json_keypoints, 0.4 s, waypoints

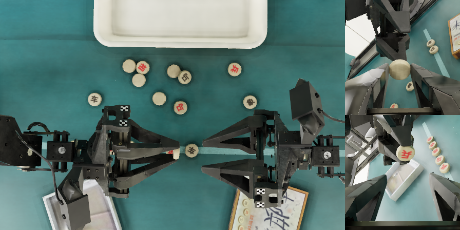R -29 -53 135, -2 99 -15, 73 -9 -67, 45. L -27 10 139, 0 -100 -8, -71 6 -70, 22. Camera -10 2 863, 5 1 -100, 2 -100 -1
{"right": {"points": [-26.7, -171.3, 153.9, -52.5, -49.8, 157.3, -5.1, -55.8, 113.6]}, "left": {"points": [-26.8, 130.1, 148.0, -42.1, 11.6, 124.3, -12.6, 9.3, 153.5]}}

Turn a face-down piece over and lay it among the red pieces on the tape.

{"right": {"points": [-29.7, -148.2, 143.3, -52.3, -28.0, 165.5, -6.2, -28.4, 120.0]}, "left": {"points": [-33.0, 126.9, 141.9, -44.0, 6.8, 132.7, -22.7, 7.0, 154.4]}}
